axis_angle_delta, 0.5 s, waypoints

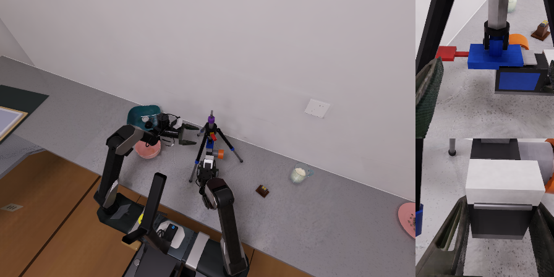R 385 -44 124, 93 29 -22, 30 -95 -2, 42. L 447 66 216, 31 -95 -9, -95 -31 0, 85. Camera -161 -277 1152, 54 24 -81, 41 -91 0

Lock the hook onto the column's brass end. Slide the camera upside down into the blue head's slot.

right position: 1.2 0.4 0.1; rotation: 0.94 -0.33 0.11 0.5; gripper: 0.0
left position: 0.0 0.0 0.0; gripper: 8.6
